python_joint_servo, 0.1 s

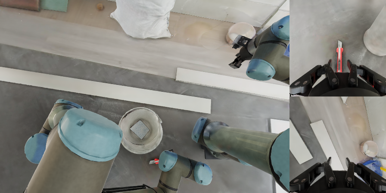R joints 65 -96 132 -140 -93 100, 442 -487 252, 20 -15 -97, 80 -55 26, 56. L joints -21 -51 101 -126 -100 -31, -108 -130 43, -7 30 -95, 97 22 0, 60. Camera 79 1 884, 24 0 -97, 1 -100 0
right.servo_j([1.133, -1.675, 2.303, -2.451, -1.632, 1.739])
right.gripper.move(0.056)
left.servo_j([-0.362, -0.892, 1.771, -2.194, -1.749, -0.548])
left.gripper.move(0.060)

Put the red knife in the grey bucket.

left.servo_j([-0.363, -0.884, 1.775, -2.206, -1.749, -0.550])
